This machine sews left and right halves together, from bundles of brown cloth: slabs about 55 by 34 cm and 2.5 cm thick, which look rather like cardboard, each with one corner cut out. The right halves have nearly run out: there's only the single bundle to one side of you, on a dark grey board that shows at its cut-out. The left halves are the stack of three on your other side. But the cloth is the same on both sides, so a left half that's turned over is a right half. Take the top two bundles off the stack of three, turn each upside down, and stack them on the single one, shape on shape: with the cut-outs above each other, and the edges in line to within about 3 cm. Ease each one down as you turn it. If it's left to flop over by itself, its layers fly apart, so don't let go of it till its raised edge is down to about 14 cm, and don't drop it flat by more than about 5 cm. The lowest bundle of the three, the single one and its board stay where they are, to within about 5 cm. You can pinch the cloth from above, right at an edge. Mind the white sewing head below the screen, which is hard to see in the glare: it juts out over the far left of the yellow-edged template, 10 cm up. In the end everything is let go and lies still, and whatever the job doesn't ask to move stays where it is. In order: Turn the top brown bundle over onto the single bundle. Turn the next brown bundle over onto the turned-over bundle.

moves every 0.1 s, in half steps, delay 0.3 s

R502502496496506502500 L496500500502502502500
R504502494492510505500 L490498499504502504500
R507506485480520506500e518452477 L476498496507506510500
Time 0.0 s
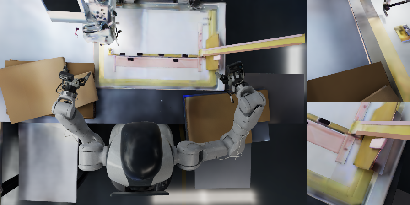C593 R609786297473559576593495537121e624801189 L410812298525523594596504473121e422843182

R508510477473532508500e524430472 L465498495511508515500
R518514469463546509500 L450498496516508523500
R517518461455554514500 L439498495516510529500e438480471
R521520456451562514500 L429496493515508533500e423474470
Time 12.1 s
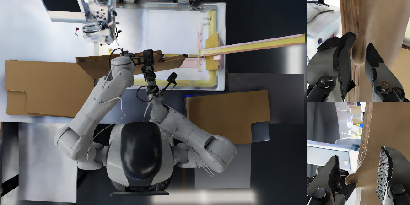C593 R503762295478517596502599483037e573709199 L482760299502592539511538408008e436707212

R496502498 L504496500
L502496502
L500496502
hold
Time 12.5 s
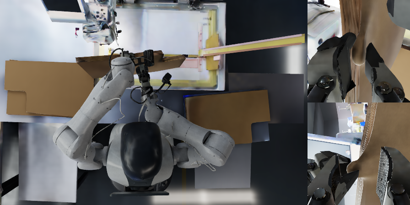C593 R498761294478516596503599484037e573710204 L483759299503592539510538408008e435707212

hold
hold
hold
hold
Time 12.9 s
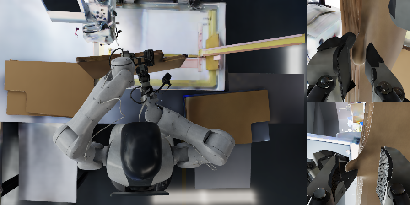C593 R498761294478517596502599484037e573711205 L483759299503592539511539409008e435707212

hold
hold
hold
hold
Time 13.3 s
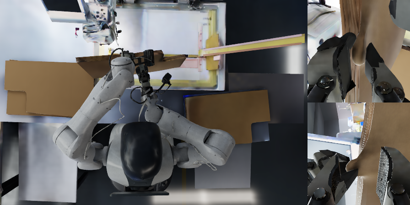C593 R498760294478516596502599484037e573711205 L483759299503592539511539409008e435707213

hold
hold
hold
hold
hold
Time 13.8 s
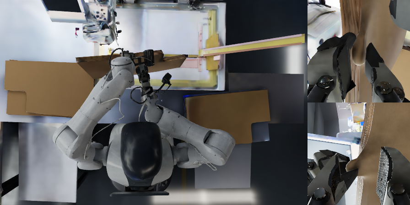C593 R498760294478516596502599484037e573711205 L483759299503592539511539409008e434707213

hold
hold
hold
hold
hold
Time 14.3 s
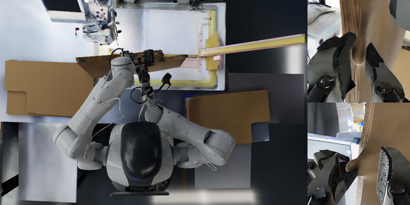C593 R498760294478516596502599484037e573711205 L483759299503592539511539409008e434707213

hold
hold
hold
hold
hold
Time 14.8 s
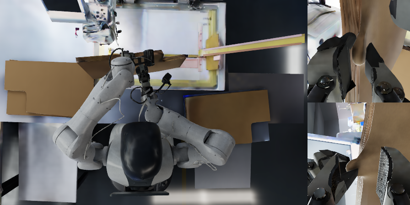C593 R498760294478516596502599484037e573711205 L483759299503592539511539409008e434707213

hold
hold
hold
hold
hold
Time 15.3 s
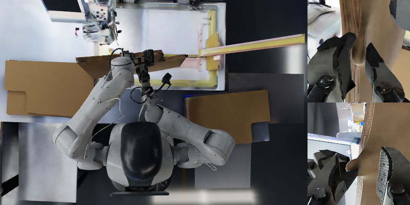C593 R498760294478516596502599484037e573711205 L483759299503592539511539409008e434707213

hold
hold
hold
hold
hold
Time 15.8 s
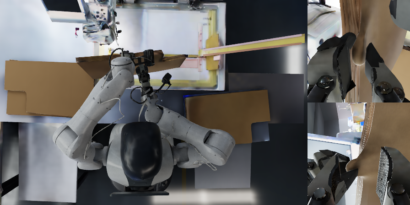C593 R498760294478516596502599484037e573711205 L483759299503592539511539409008e434707213

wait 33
R500506506
R501512510
R500520522
R496522530e497518544
R496518532e503520544
R498512530
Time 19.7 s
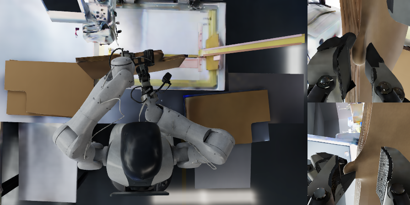C593 R498762296478516596502599484037e573711206 L483759299503592539511539409008e434707213

R500502522
R499500516
R499502508500500498463
R498502504500500498463
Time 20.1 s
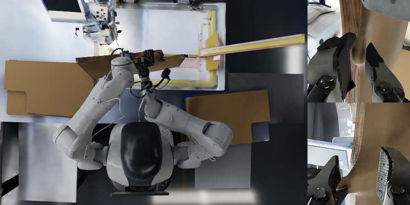C593 R497764301478516596502599484037e573714212 L483759299503592539511539409008e434707213

R498500502500500500477
R500504500500500500491
R500504500500500500491
R500504500500500498491
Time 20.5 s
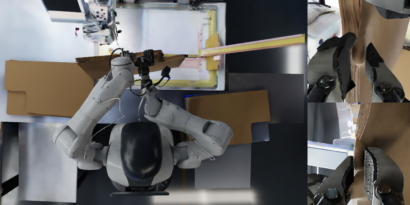C593 R497764303478516596502599484010e573714213 L483759299503592539511539408008e434707213

hold
hold
hold
hold
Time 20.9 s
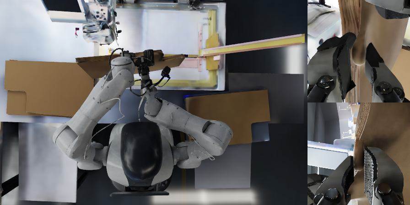C593 R497764303478516596502599484009e573714213 L483759299503592539511539408008e434707213

hold
hold
hold
hold
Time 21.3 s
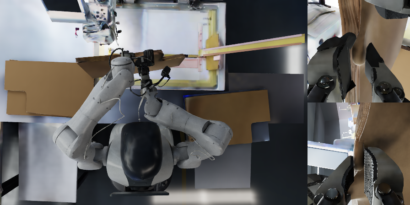C593 R497764303478516596502599484009e572714213 L483759299503592539511539408008e434707213

hold
L500498500500500500524
L500498500500500500524
L500502498500500500518
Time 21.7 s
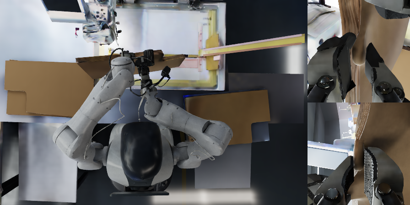C593 R497764303478516596502599484009e572714213 L483759299503592539511539408008e434707213

R498494500 L498510496
R498496500 L500508498
R498496500
R498496500
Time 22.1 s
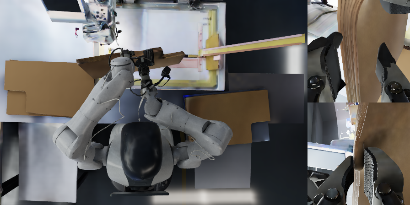C593 R498765303479517596503599483009e572714213 L483758299503592540511540409031e434707212

R498496500 L500496496
L500488494
R504496498 L495476490
R508496497 L495466488
